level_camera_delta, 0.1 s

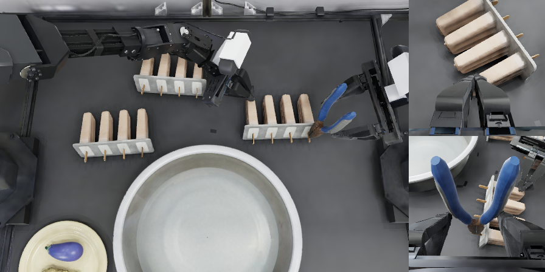R 234 638 241, -84 53 -12, -16 -2 99, 59. L 96 742 330, 74 59 -32, -40 0 -92, 0. Camera 795, -1 95 30, 100 1 0

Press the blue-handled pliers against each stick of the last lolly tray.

R502504500501500500459 L500502497500502501500
